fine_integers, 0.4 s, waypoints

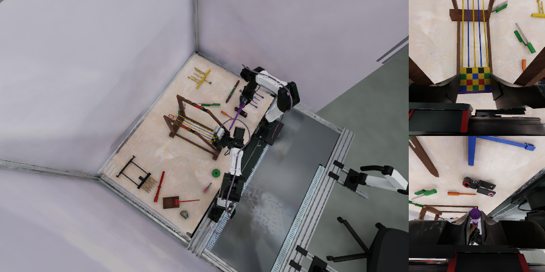R 214 -319 110, -2 30 -95, -100 -9 -1, 24. L 240 -18 114, 85 2 -52, 4 -100 4, 72. Camera 128 300 1298, 15 -24 -96, -84 -54 1
21404,-31936,11030,-21567,19579,3143,2386,23983,-1787,11445,27254,848,15343,7218

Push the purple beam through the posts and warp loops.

21402,-31010,10914,-21343,19537,3052,0,23974,-1753,11425,27262,839,15343,3114
